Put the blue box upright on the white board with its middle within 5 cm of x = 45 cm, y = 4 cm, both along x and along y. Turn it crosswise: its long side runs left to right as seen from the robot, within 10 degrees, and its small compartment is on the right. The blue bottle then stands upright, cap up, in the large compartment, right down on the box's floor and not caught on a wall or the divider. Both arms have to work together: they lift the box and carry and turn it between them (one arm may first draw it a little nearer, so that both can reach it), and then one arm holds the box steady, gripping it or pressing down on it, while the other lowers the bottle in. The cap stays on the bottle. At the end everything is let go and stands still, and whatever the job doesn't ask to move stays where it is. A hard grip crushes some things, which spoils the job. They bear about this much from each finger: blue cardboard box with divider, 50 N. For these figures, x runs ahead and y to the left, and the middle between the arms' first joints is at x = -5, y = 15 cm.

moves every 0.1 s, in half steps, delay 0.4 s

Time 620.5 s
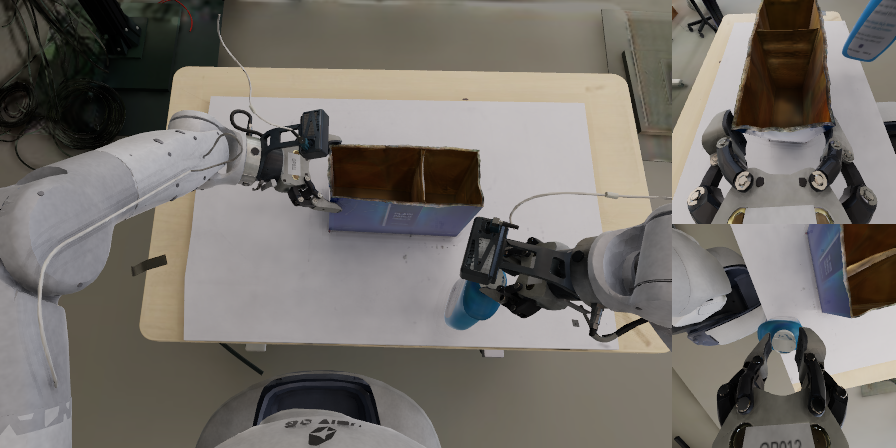C573 R552661282456588515537503593033e629633219 L508691330590543500500499400109e433606279

R468416554504556498490
R463432561504552498490
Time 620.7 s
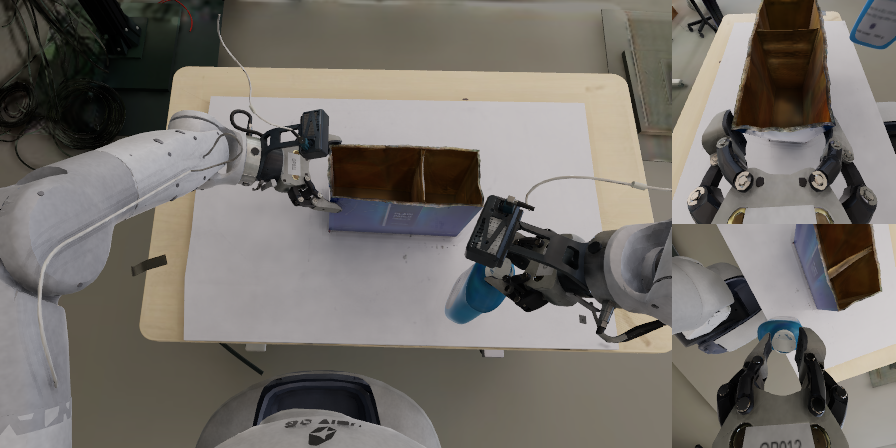C573 R552652284458588521549503587033e629628221 L508691330590543500500499400109e433606279

R457456565502548498490
R456470570500548498490
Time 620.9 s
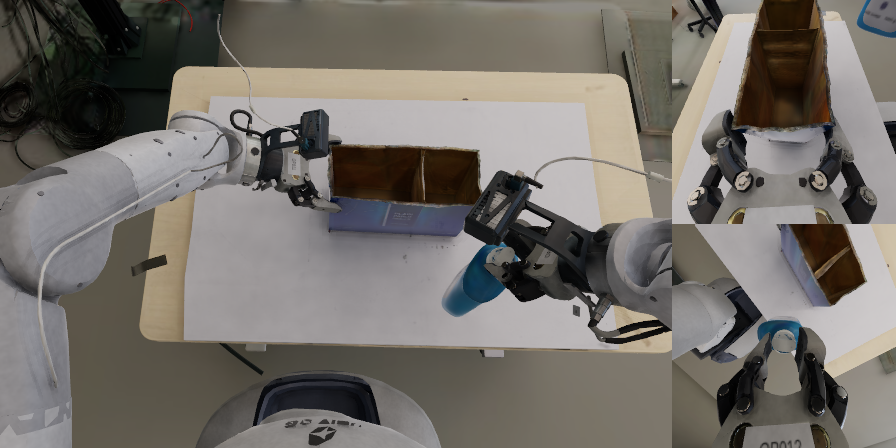C573 R550645286463589528564503577033e628621224 L508691330590543500500499400109e433606279

R452486570500546498490e437424560
R450494572500546498490e428426555
